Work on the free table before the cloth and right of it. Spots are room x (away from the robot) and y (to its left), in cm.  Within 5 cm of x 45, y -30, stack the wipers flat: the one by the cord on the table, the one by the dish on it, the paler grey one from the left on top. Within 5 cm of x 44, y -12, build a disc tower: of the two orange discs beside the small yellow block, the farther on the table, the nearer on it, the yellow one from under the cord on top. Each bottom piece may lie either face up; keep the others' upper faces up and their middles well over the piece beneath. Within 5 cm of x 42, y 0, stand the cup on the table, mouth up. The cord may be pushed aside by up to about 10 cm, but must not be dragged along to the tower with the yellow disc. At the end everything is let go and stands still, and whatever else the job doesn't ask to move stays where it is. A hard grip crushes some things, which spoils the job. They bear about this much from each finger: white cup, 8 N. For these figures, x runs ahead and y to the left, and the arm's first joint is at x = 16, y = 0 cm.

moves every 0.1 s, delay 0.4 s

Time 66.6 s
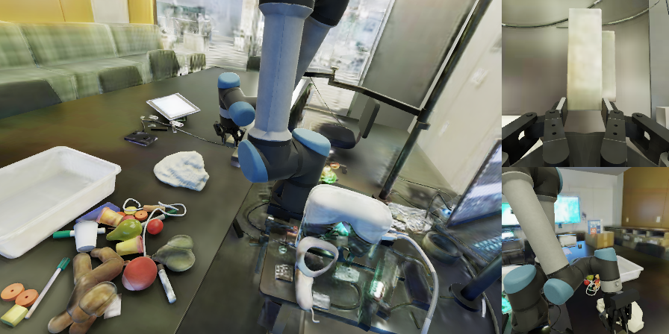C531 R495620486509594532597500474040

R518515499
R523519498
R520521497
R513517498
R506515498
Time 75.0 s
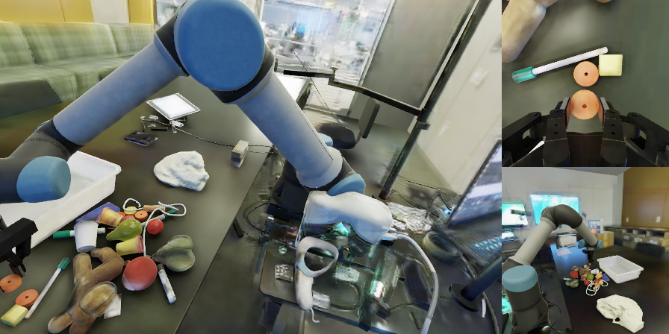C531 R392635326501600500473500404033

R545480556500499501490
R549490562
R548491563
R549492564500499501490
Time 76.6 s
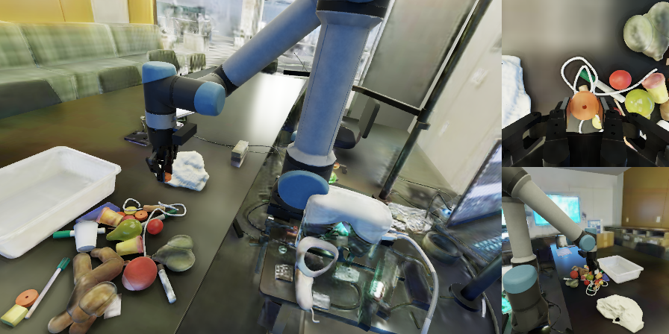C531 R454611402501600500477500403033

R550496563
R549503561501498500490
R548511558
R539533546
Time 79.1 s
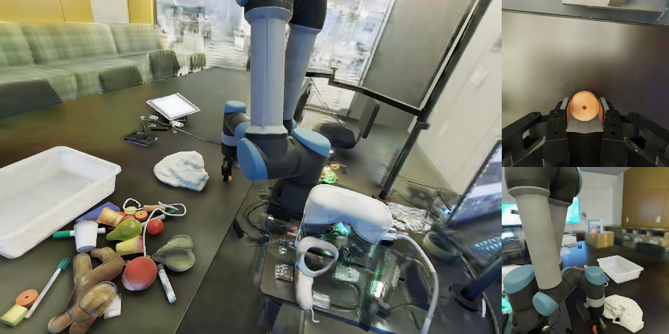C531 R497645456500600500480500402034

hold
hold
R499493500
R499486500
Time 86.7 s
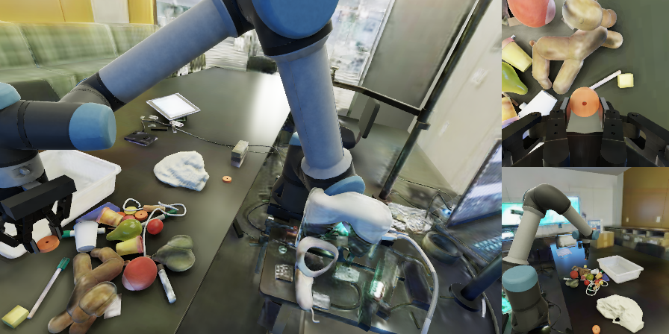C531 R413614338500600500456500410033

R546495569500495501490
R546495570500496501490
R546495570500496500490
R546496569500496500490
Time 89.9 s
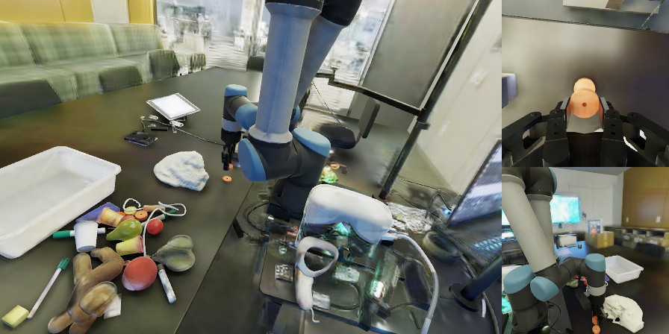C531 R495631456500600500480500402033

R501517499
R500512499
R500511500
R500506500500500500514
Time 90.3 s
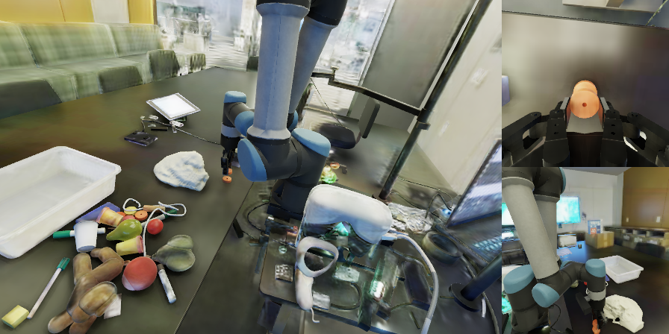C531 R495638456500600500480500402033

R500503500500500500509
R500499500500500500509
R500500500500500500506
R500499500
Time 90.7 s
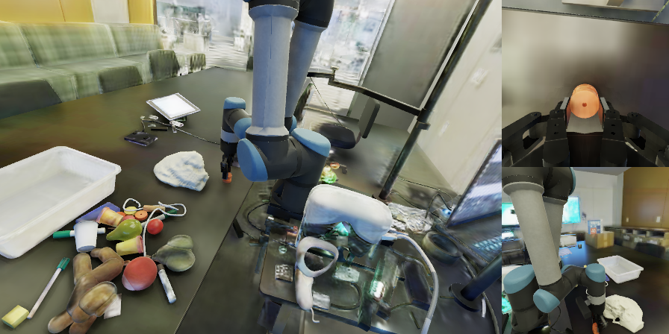C531 R496642456500600500480500402033

R499500500
hold
hold
hold
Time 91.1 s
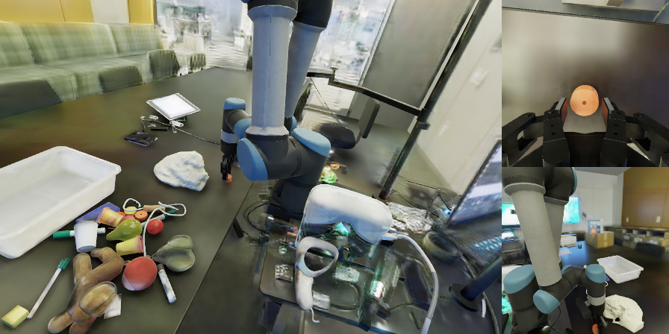C531 R496643456500600500480500402042

hold
R500493500
R500486500
R499467499
R499454499
R492436495
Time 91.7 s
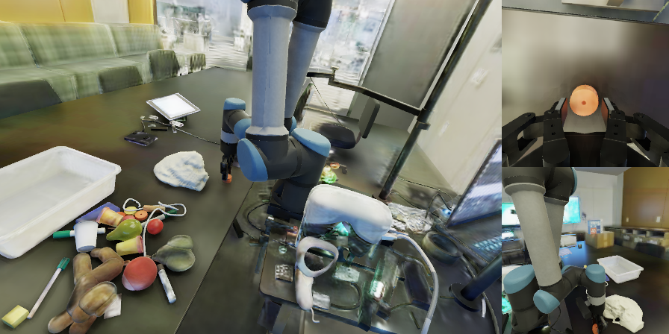C531 R496643456500600499480499402042

R487429491
R475441484503488501474
R469461480504477503474
R460484473505465504474
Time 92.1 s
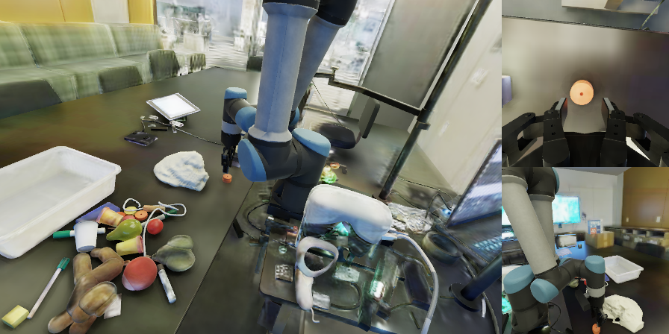C531 R496631455500600499480499402042

R456492470505463504489
R449499465506460504500
R446501464506460504500
R444502462505460505500
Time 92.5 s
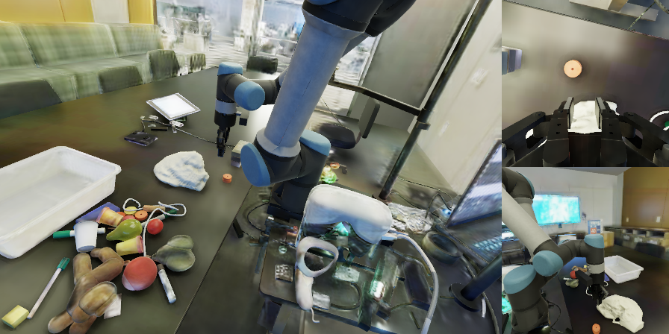C531 R487612448498600502498502400021

R444502462505460504500
R444502461505460505500
R444502461506460504500
R445503462505460505500
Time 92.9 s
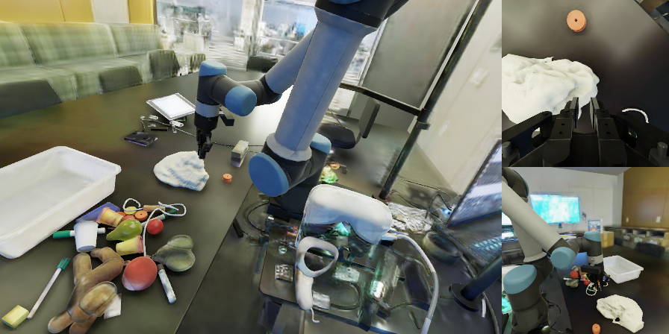C531 R470612436491599506545510411016

R445503462506460504500
R454504468505460504500
R463505473506461504500
R469512476503473503500
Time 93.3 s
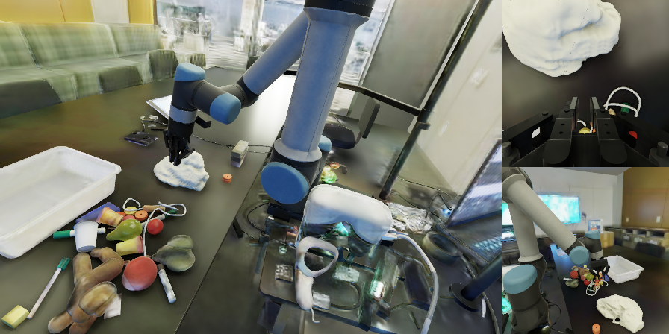C531 R450612421482598506581518444016

R468517474502486502500
R468527472500497500500
R470532472
R479529479
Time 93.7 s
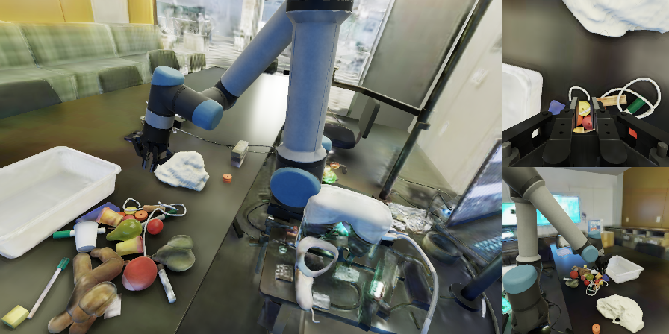C531 R435614410475597502596525490016

R487521486
R495510495
R497505498
hold
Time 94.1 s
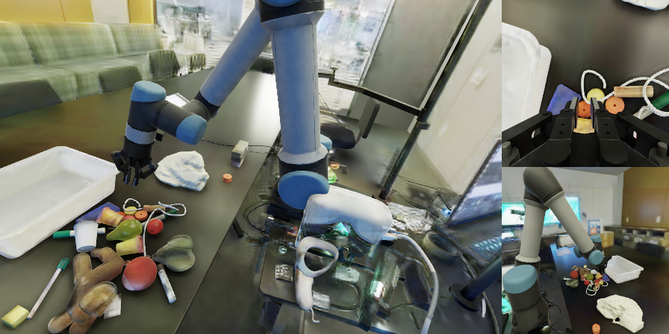C531 R424623400475597501597525497016

hold
R498504503
R497508506
R496519513
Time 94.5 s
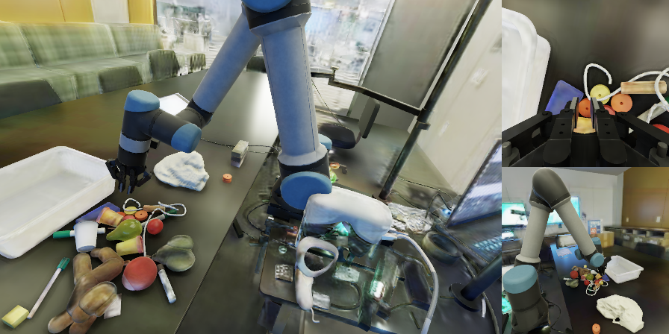C531 R422627398475597501597525497016

R495526518500502500500
R494531516
R493530510
R493526504
R494521502
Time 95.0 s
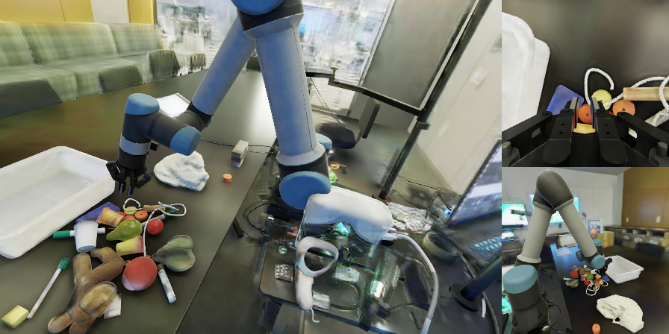C531 R421631401475597501597525497016

R496512501
R498508501
R499503500500500500484
R500501500500500500484
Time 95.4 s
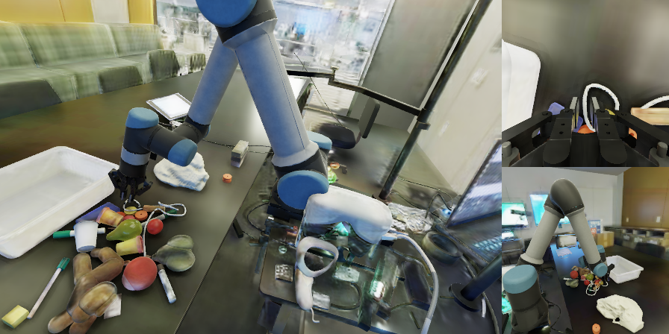C531 R419642404475597501597525496016

R500499500500500500485
hold
hold
hold
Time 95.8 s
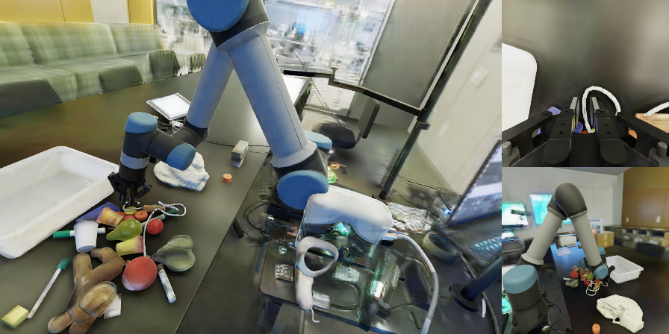C531 R418644404475597501597525496009

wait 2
R500499506500500502496
R501499512500500503496
R502499521500500505496
R504500525500500505496
R505501528500500506496
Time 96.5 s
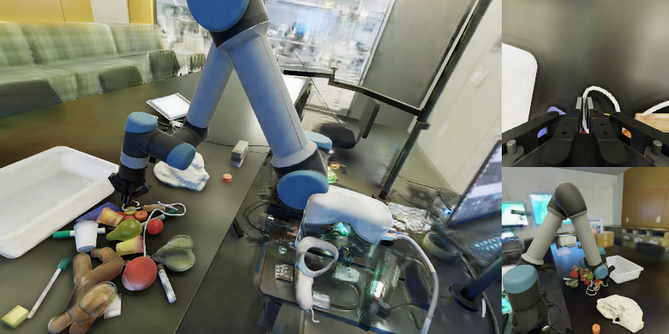C531 R418644404475597501597525496004

R505501528500500506496
R504502523500500505496
R504502519500500503496
R503502510500500501514
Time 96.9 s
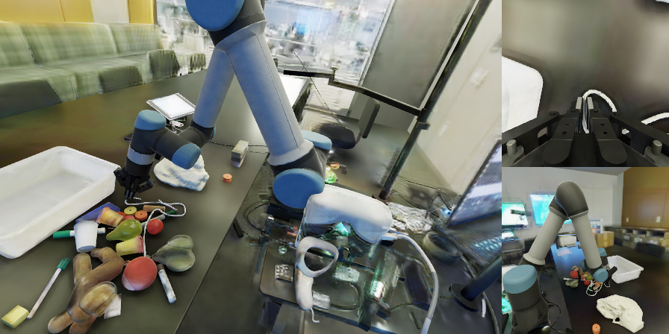C531 R418643411468595501595532496004

R503502505500500500514
R502502500500500500514
R502502500
R502502500
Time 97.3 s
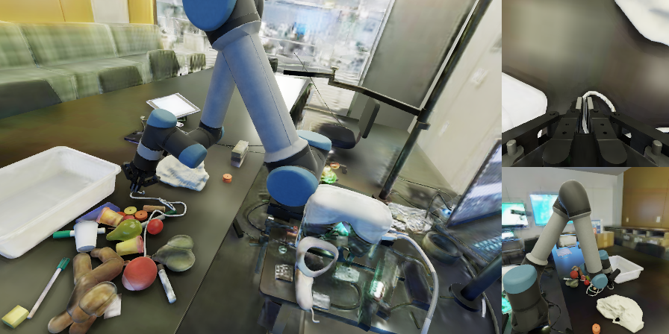C531 R419643419463593501593537496004

R501502500
hold
hold
R502495500
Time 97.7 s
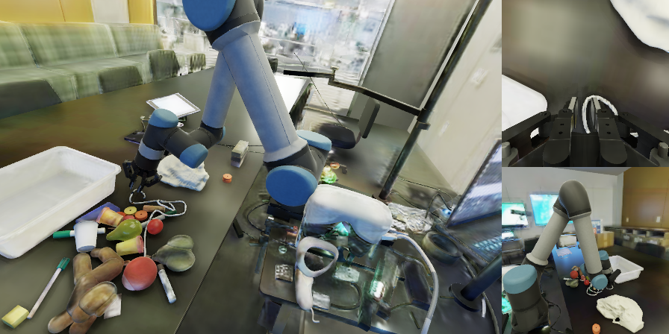C531 R419643420462593501593538496018

R504490500
R509476495500500500520
R512466491500500500520
R509469477504493490520
R504479466509485480507
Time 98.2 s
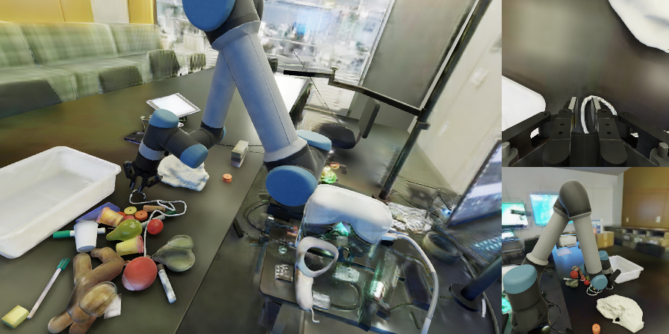C531 R420642420463593501593537496018

R498487457511481475500
R497488457511482477500
R496491466507487484500
R497492476506491489500
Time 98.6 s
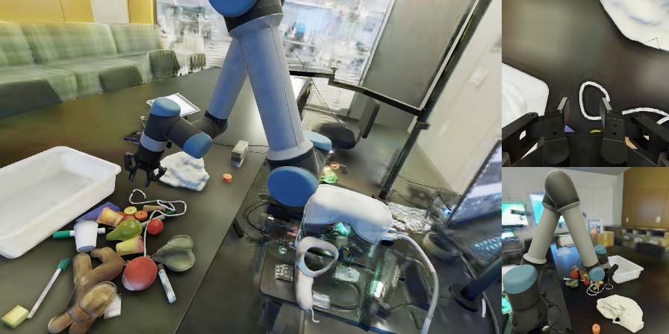C531 R424634415469595502595531501038

R498496489502496495500
R498497495501498498500
R498499499
R498499499
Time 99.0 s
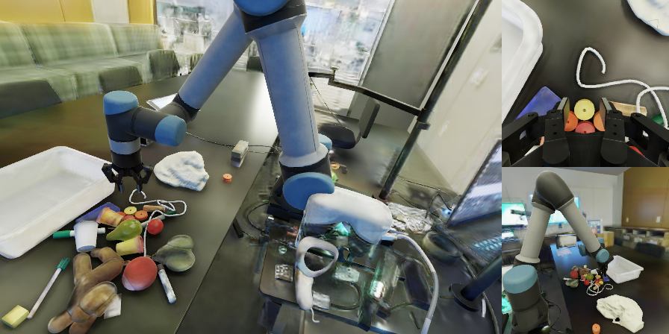C531 R424630402494599510597503523038

R499498499
R499498500
hold
hold
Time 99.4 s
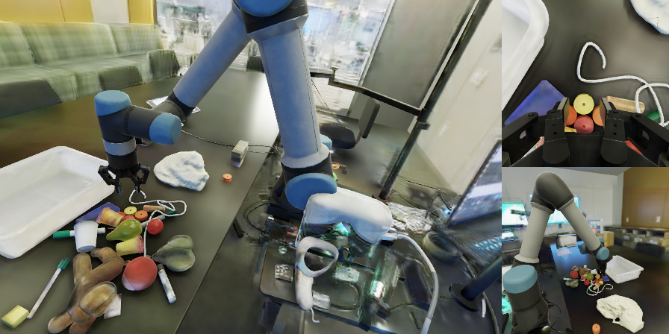C531 R424630400497599511597500525038

hold
R499506501
R499513501
R500526502
R501535503
R502536503
R502531502
R504521497
R505516492
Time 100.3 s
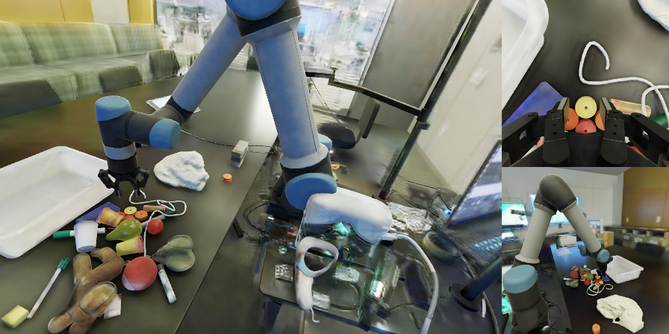C531 R423635400496599511597501525038

R505508491
R505505493
R505503496500500499462
R504503497500500499462
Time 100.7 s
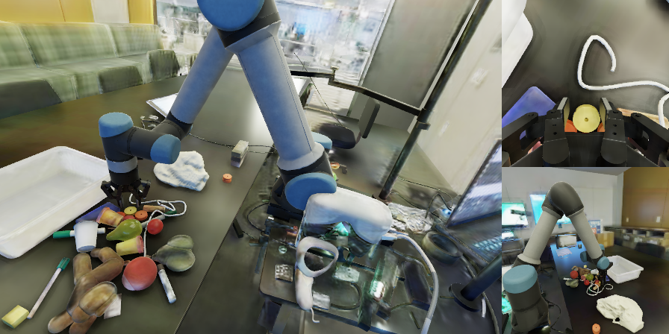C531 R423644400496599511597501525038

R503502499500500499463
R503501499500500499467
R503501499500500499467
R503501499500500499467
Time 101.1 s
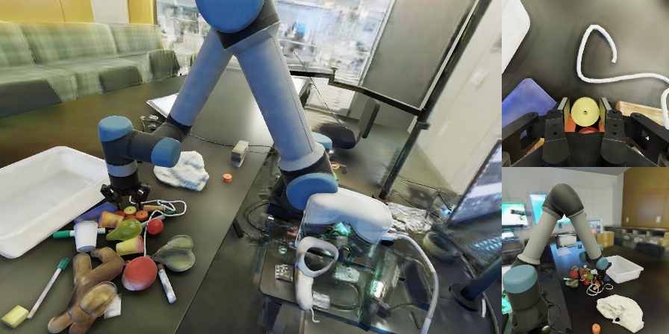C531 R423645398496599512597501525035

R502501499
R502501499
R502501499
R502501499
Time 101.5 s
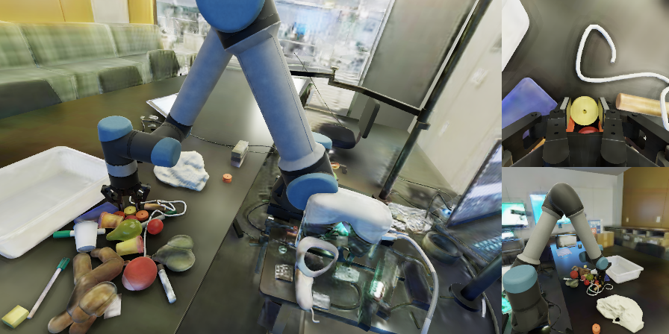C531 R424645398497599512597500525033

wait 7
R502494499
R502487499
R504468499
R505454498
R510440501
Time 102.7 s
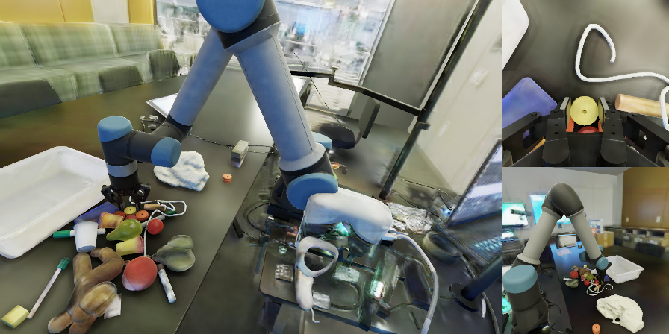C531 R424645398497599512597500525033

R514437505
R522446514500507501490
R528458520500515501490
R536475527500528501490
